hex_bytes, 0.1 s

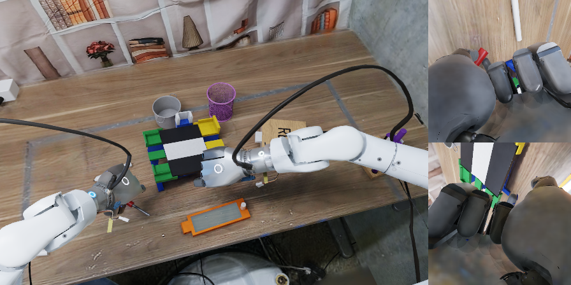R -3 765 392, -13 91 39, 99 16 -5, 30, tips -35 -149 228, -30 -185 228, -10 -145 131, 11 -149 125, 27 -153 115. L -223 793 347, -29 95 15, 47 0 88, 12, tips -24 154 231, -25 173 231, -4 146 139, 19 148 135, 33 153 123. Camera 875, 0 83 55, 100 0 0

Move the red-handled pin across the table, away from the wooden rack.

800800800800800800A848008008008008008008008008008008008008008008008347F685C84F801722FFF800800800800800800800800800800800800800800800
